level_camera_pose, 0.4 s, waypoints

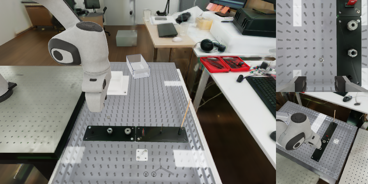R -137 408 441, -1 100 -1, -2 -1 -100, 39. Camera 504, 0 63 77, 100 0 0
R466602360499600499498499400039

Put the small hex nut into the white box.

R468615360499600500504500400040
